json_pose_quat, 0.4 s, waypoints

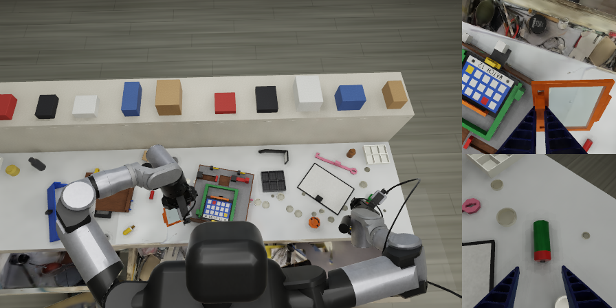R 337 -615 56, 50 -50 -71, -71 -71 0, 49. L 312 125 183, -30 -12 -95, -33 94 -1, 11. Camera -1 -26 1341, 42 -2 -91, -4 -100 1
{"right": {"position": [0.337, -0.615, 0.056], "rotation": [0.145, 0.854, -0.354, 0.353], "gripper": 0.049}, "left": {"position": [0.312, 0.125, 0.183], "rotation": [0.160, 0.165, -0.973, 0.034], "gripper": 0.011}}

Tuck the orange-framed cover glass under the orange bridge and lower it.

{"left": {"position": [0.312, 0.112, 0.183], "rotation": [0.156, 0.014, -0.986, 0.064], "gripper": 0.000}}
